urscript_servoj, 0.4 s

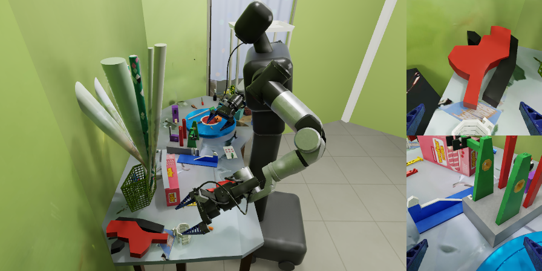R joints 4 -65 51 -128 64 4 -1, 236 -66 128, 51 78 -37, 84 -54 2, 103. L joints 43 51 5 -102 102 -22 122, 251 595 127, 84 42 -35, 48 -87 9, 103. Camera 58 1124 886, 17 -81 -57, -98 -20 0
servoj([0.0674, -1.1428, 0.8826, -2.2277, 1.1169, 0.0626, -0.0256]) # right
rq_move(0) # right
servoj([0.7589, 0.8881, 0.0804, -1.7828, 1.7785, -0.3843, 2.1340]) # left
rq_move(0) # left

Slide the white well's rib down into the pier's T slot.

servoj([0.6677, 0.8773, -0.2053, -1.6603, 1.6729, -0.6961, 2.0752]) # left
